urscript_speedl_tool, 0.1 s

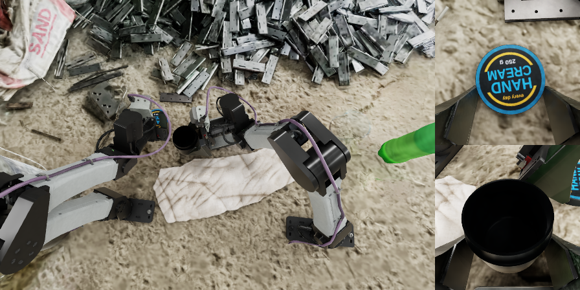R -120 683 216, -96 17 -22, -20 11 97, 83. L -247 697 287, 9 57 81, 99 0 -11, 84. Camera 718, -3 96 28, 100 3 0

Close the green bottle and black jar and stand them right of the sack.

speedl(in_tool([0.063, 0.000, -0.020, 0.00, 0.00, 0.00]), a=5) # right
rq_move(56) # right
speedl(in_tool([0.000, 0.000, 0.000, 0.00, 0.00, 0.00]), a=5) # left
rq_move(48) # left
